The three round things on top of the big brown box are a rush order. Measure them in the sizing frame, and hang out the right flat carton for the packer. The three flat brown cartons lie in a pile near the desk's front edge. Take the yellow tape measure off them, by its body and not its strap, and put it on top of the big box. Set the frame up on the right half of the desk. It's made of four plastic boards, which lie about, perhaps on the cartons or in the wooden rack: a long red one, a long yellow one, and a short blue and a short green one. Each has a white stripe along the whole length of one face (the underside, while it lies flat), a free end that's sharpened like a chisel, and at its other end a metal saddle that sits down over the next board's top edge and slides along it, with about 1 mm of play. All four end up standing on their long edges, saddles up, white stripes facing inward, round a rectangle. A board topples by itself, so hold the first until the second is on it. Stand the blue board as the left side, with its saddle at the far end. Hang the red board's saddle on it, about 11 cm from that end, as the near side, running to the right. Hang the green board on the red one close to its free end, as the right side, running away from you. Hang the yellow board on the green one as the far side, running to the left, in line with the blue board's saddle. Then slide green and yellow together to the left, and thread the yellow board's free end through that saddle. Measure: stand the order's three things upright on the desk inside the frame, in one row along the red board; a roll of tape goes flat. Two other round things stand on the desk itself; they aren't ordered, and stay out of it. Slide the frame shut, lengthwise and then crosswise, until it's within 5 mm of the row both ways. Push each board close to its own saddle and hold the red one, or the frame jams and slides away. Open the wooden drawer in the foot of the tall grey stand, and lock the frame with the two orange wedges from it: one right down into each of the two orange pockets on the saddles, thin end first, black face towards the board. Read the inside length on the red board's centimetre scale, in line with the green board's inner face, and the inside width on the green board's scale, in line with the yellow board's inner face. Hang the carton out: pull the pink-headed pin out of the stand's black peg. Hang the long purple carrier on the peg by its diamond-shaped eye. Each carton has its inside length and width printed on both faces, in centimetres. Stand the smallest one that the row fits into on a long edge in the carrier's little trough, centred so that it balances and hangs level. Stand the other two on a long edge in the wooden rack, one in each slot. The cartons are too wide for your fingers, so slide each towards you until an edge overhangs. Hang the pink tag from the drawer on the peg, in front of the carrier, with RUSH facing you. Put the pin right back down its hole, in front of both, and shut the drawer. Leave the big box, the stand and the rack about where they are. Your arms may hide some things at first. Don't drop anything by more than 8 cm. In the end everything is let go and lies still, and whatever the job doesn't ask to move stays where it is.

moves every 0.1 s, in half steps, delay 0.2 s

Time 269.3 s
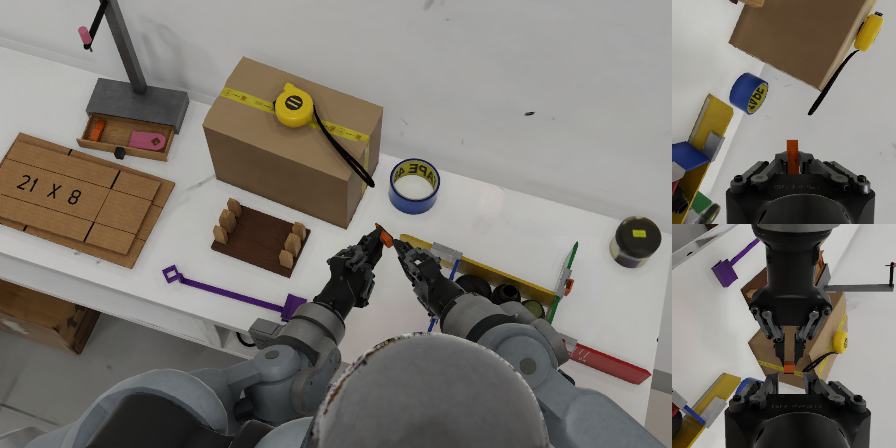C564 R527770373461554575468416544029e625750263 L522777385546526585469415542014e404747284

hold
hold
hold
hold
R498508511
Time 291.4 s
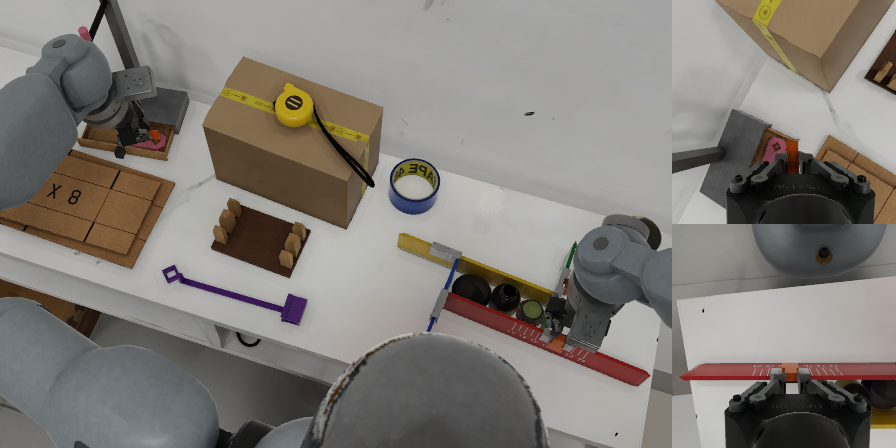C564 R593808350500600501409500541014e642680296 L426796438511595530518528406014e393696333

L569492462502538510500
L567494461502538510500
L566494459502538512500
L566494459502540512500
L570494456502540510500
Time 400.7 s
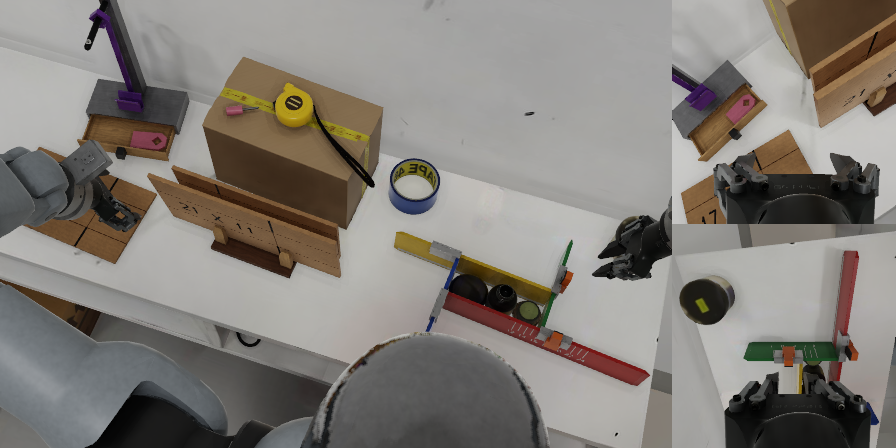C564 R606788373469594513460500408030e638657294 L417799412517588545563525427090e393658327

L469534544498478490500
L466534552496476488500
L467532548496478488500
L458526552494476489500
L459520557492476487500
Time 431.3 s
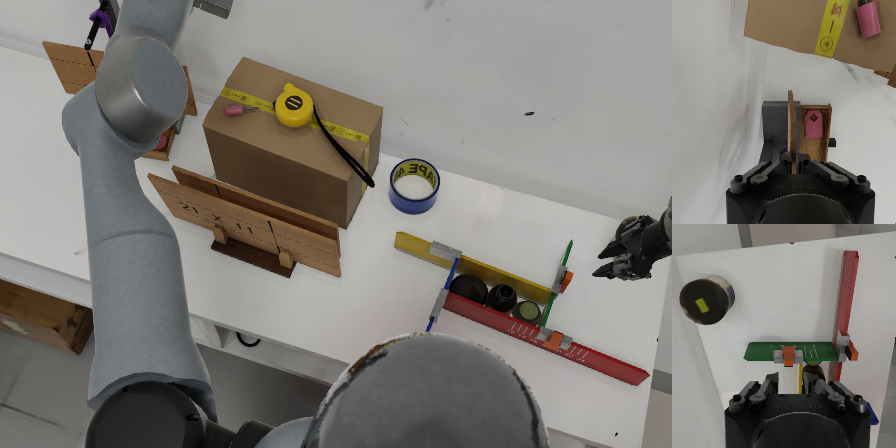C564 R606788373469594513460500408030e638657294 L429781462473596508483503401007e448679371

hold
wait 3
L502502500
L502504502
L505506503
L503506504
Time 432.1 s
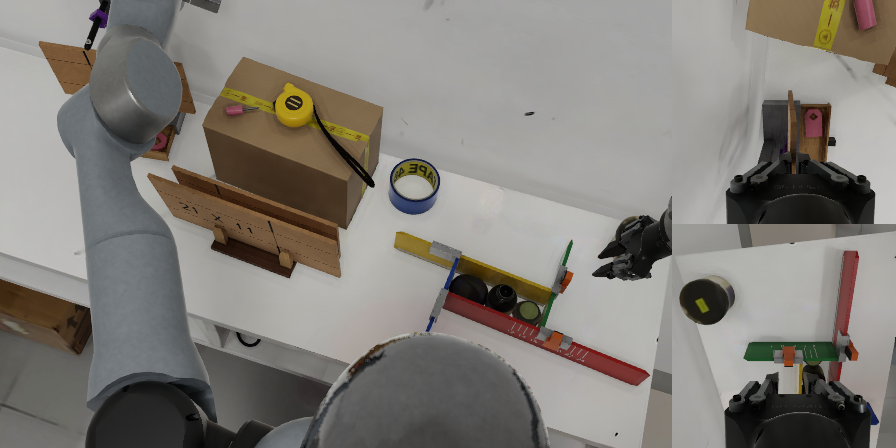C564 R606788373469594513460500408030e638657294 L428780462475597507483503401007e447680371

L500504502
hold
hold
hold
hold
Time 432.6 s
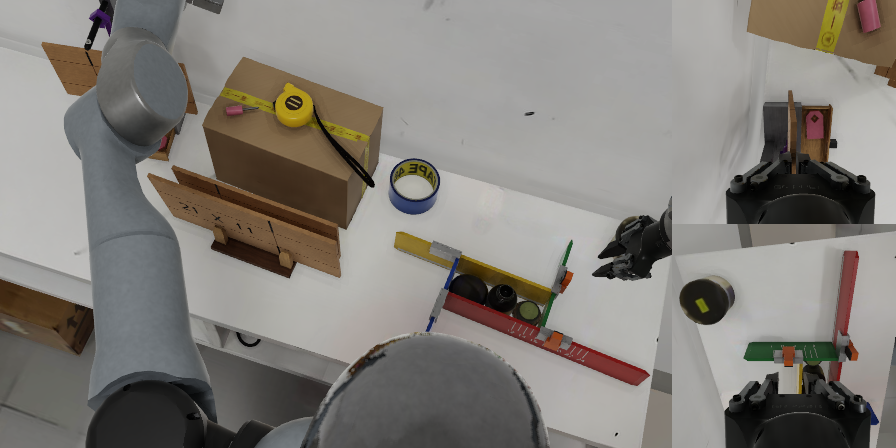C564 R606788373469594513460500408030e638657294 L429781463475597507483503401007e448681371

hold
L500500500500500500522
L500500500500500500522
L500500500500500500518
L500500500500500500506
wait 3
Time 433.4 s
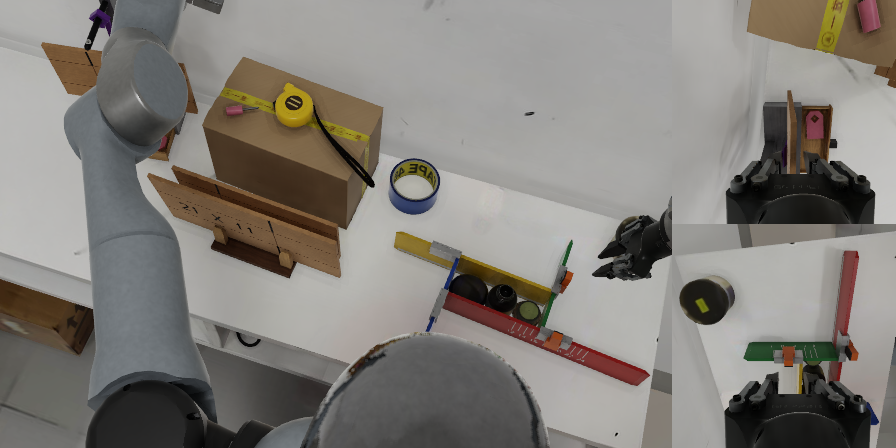C564 R606788373469594513460500408030e638657294 L429781463475597507483503401027e448681371

hold
hold
L504482499
L510464496
L512452498
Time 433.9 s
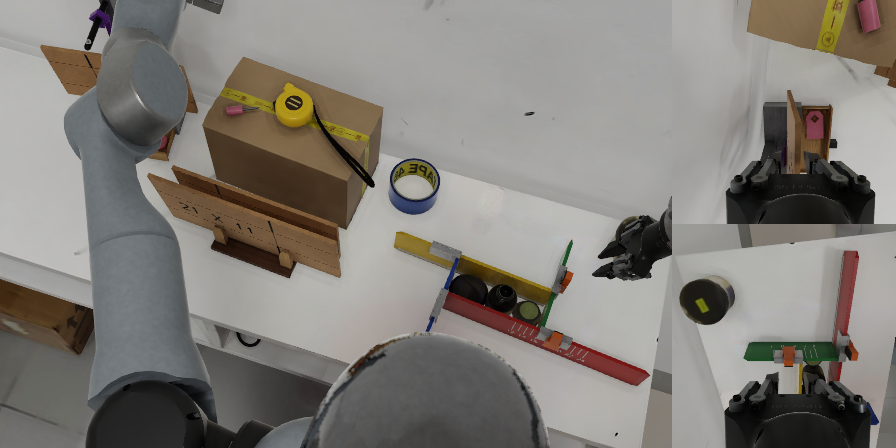C564 R606788373469594513460500408030e638657294 L429781462475597507483503401028e448681371

L511454494
L505474495
L500490498
L495502497
L495500497
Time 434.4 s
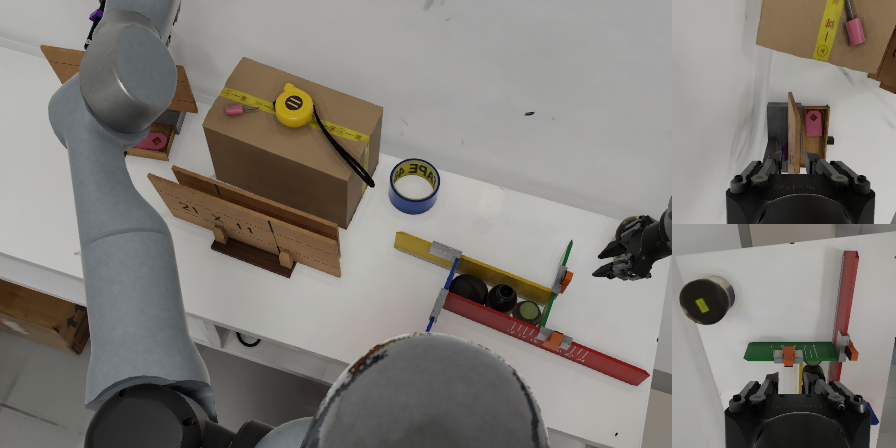C564 R606788373469594513460500408030e638657294 L432772462476597508483504401028e446674370

L497500496
L498500498
hold
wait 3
L485498472498502502513
L473498446497502505513
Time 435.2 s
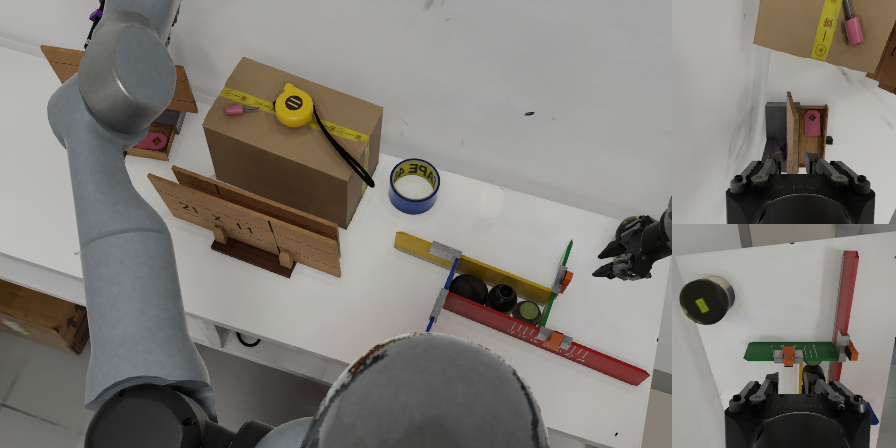C564 R606788373469594513460500408030e638657294 L431772462475597507483503401028e445673370

L470500428494504503509
L489506447494506501500
L493528459
L486548462498504502500
L478552455
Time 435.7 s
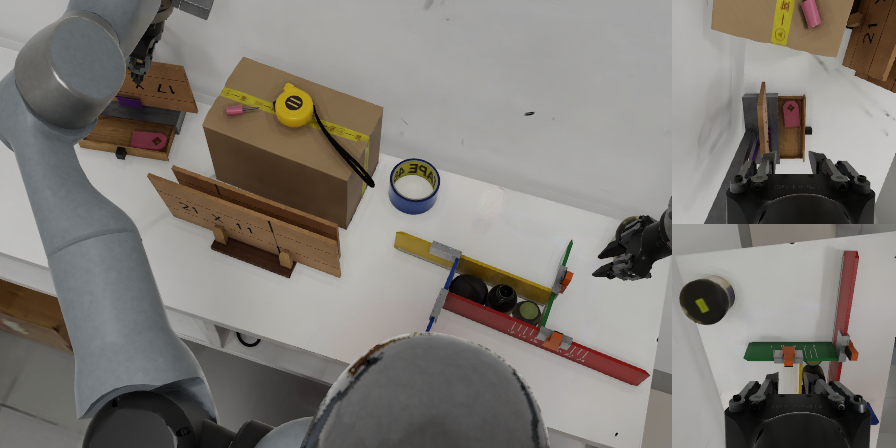C564 R606788373469594513460500408030e638657294 L425772451473596506481501402040e434664365

L490558473498504502500
L494566491
L493576493500502502500
L496548499
L498548500502502500500
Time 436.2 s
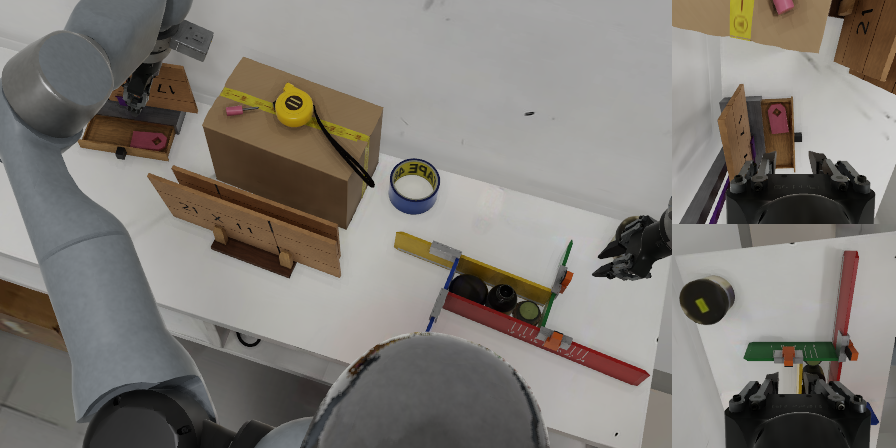C564 R606788373469594513460500408030e638657294 L421787445471596506479500402040e431668364

L499560506
L496576499502502500500
L496546503
L499538508
L503540516504500499500
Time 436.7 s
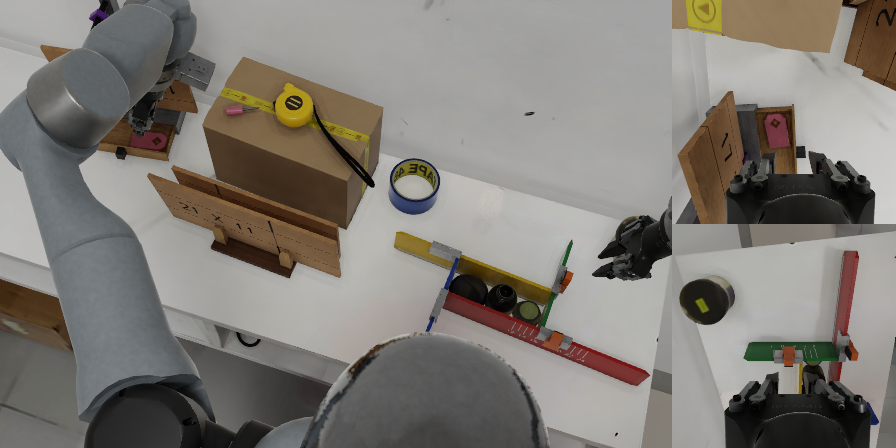C564 R606788373469594513460500408030e638657294 L420802445471595508477501403040e433676366

L502544512
L499526508
L502518512
L502518514504500497500
L502520510
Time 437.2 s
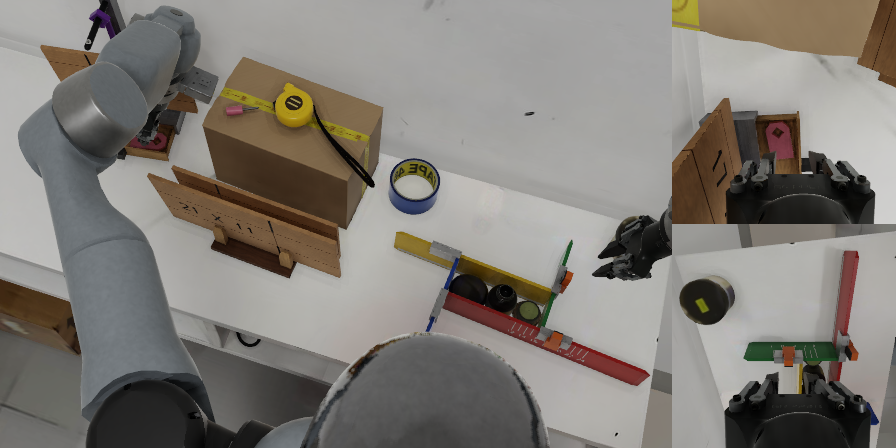C564 R606788373469594513460500408030e638657294 L420810447471595509477502403040e436683368

L499516506
L501514508
L504512510e519508507
L503512508e517504505
L497510507
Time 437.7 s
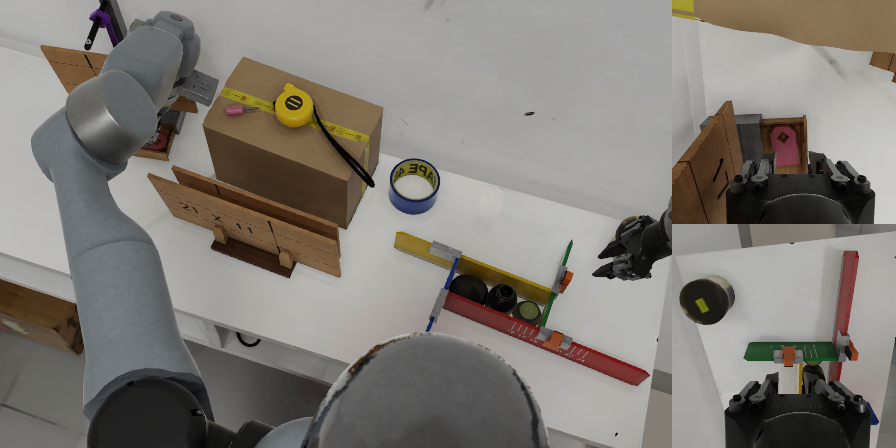C564 R606788373469594513460500408030e638657294 L420815449472595510478504403040e438688369

L497510505502500500500
L501504504
hold
hold
hold
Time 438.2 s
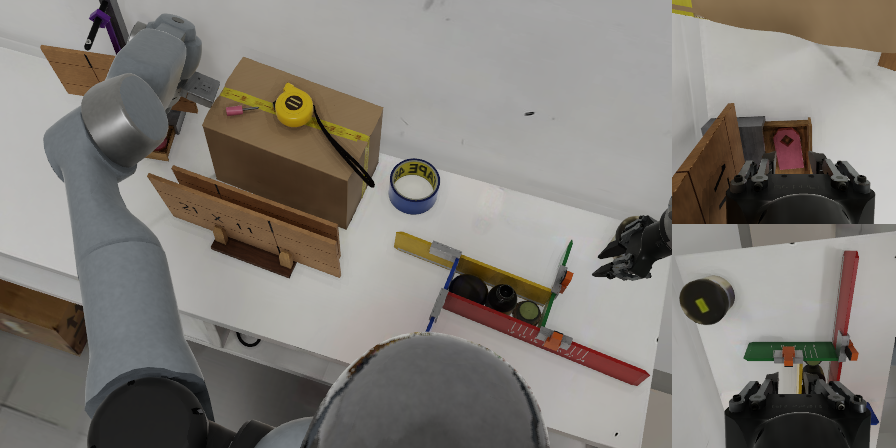C564 R606788373469594513460500408030e638657294 L420816450472595511477505403040e440690369

L499508506
L498512511
L496512511500500502500
L499506508
L499506504
L498510500
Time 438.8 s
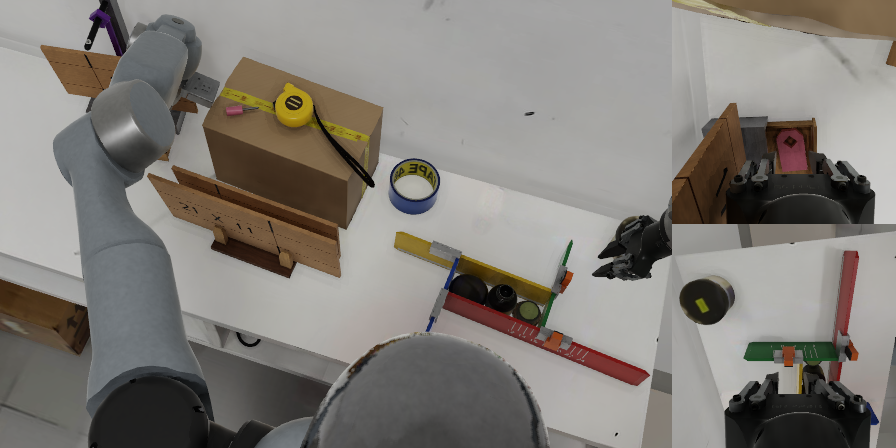C564 R606788373469594513460500408030e638657294 L420818451472595511477505403040e442693369

L498514500
L498514500
L498508502e513502504
Le511496504
L496498503
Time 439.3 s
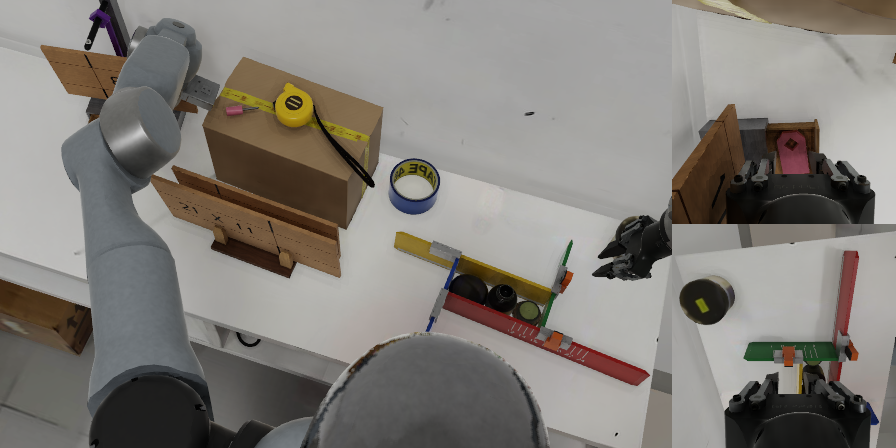C564 R606788373469594513460500408030e638657294 L419821452472595511478505403040e443696369

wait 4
L498502500
hold
L498506500
L498508498
L500508500
L502506502
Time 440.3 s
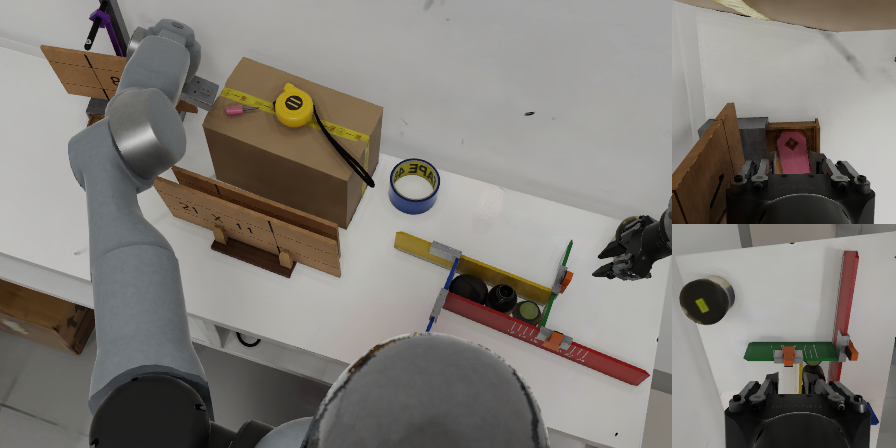C564 R606788373469594513460500408030e638657294 L419822452471595511477505403040e445697370

L502508502
L502508500
L502508498e511502502
L502508500e512502502
L498506502
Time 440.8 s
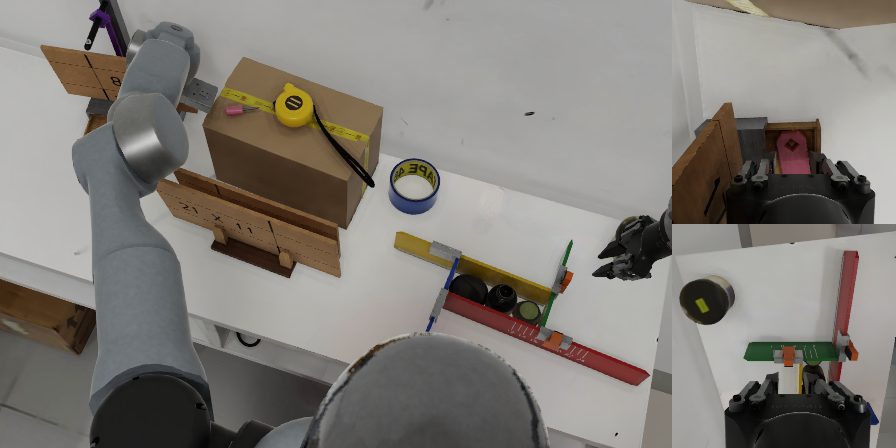C564 R606788373469594513460500408030e638657294 L418823452472595512478505403040e445698370

L498508498
L500500500
L500500500
hold
hold
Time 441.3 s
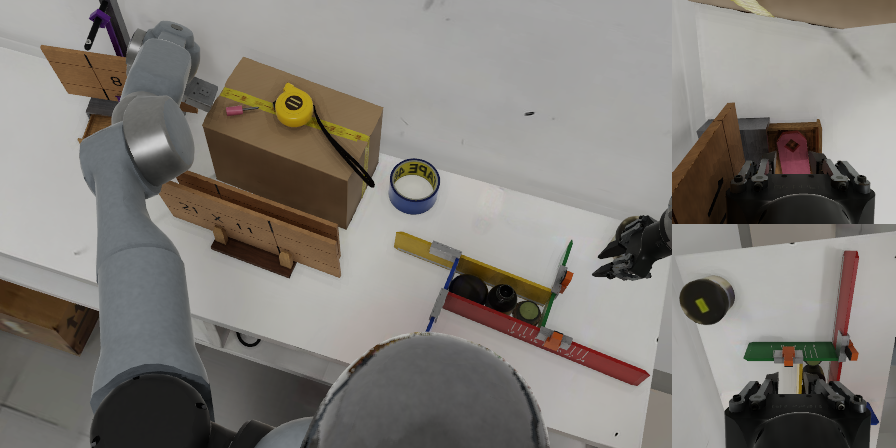C564 R606788373469594513460500408030e638657294 L418823453472595512477505403040e447699370

hold
hold
L502500500500500500494
L502500500502500500494
L502500500502500500488
L500500498500500500488
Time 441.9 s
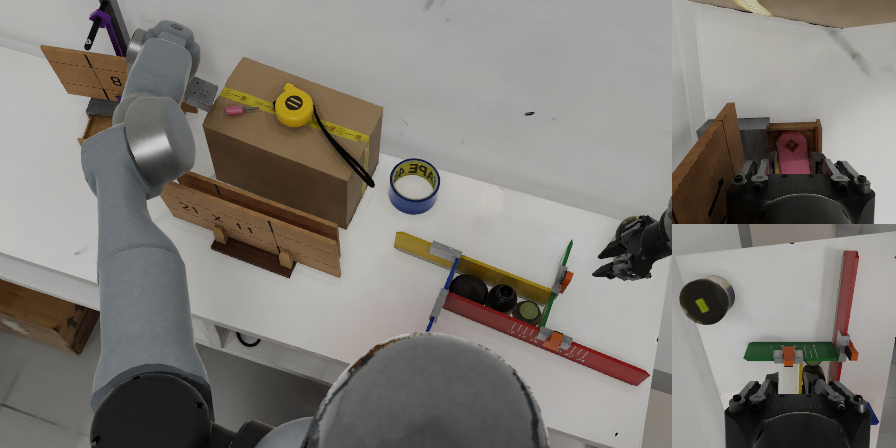C564 R606788373469594513460500408030e638657294 L418823453472595512477505403038e447700370

L498500498500500500488
L498500498500500500494
L498500498500500500494
L498500498500500500494
L498500498500500500504
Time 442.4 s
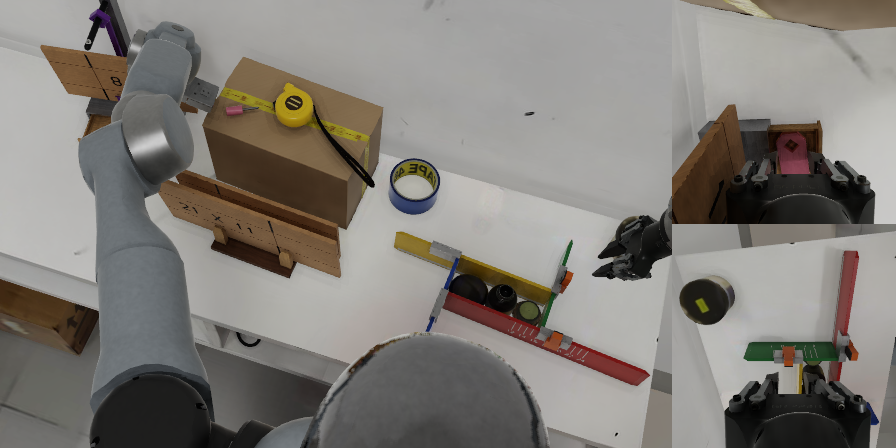C564 R606788373469594513460500408030e638657294 L419823453472595512477506403036e447699370

hold
hold
L498492498
L498482498
L500468498
L505460495
